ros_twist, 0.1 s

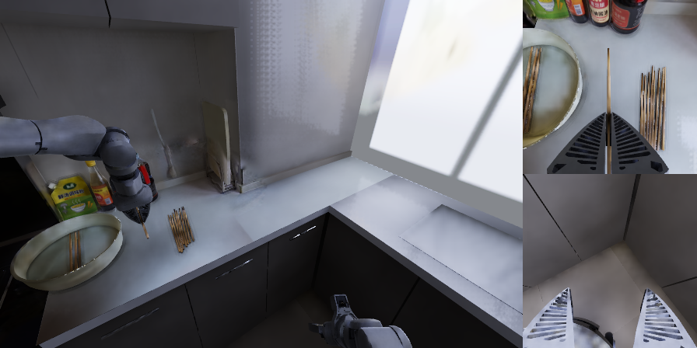R 436 -224 -216, 49 1 -87, 2 -100 0, 118. L 618 444 129, 27 20 -94, 60 -80 0, 5. Base. Camera 45 24 641, 87 -1 -49, -1 -100 1

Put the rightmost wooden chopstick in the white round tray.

right_twist: {linear: {x: 0.000, y: 0.000, z: 0.000}, angular: {x: 0.00, y: 0.00, z: 0.00}}
right_gripper: {position: 0.118}
left_twist: {linear: {x: -0.072, y: 0.218, z: -0.003}, angular: {x: 0.00, y: 0.00, z: 0.06}}
left_gripper: {position: 0.000}
cmd_vel: {linear: {x: 0.000, y: 0.000}, angular: {z: 0.00}}
